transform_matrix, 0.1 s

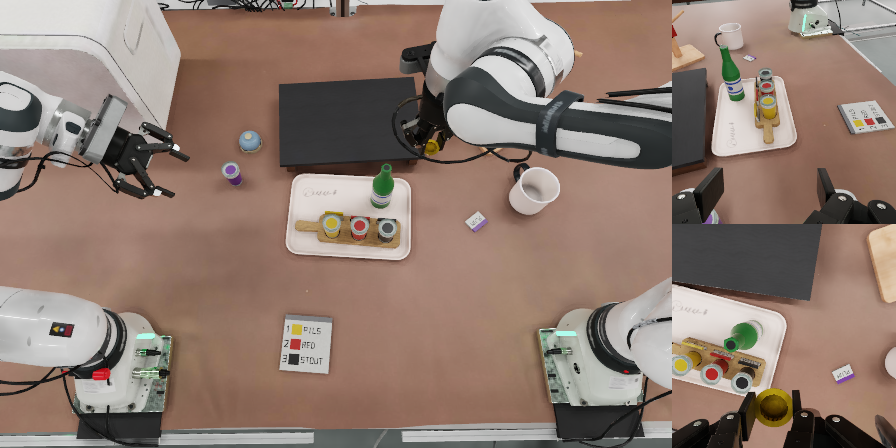R 343 -150 297, -2 -3 -100, 24 -97 2, 34. L 301 348 260, -19 -76 -62, -97 24 0, 78. Camera -96 26 1037, 35 1 -94, -1 -100 -2
right matrix: 0.971 0.240 -0.022 0.343 0.239 -0.971 -0.028 -0.150 -0.028 0.022 -0.999 0.297; gripper: 0.034
left matrix: -0.148 -0.970 -0.195 0.301 -0.597 0.245 -0.764 0.348 0.789 0.003 -0.615 0.260; gripper: 0.078

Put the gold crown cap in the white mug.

right matrix: 0.955 0.297 -0.003 0.347 0.297 -0.955 -0.002 -0.187 -0.003 0.001 -1.000 0.301; gripper: 0.000
left matrix: -0.150 -0.969 -0.196 0.302 -0.596 0.246 -0.764 0.348 0.789 0.002 -0.615 0.260
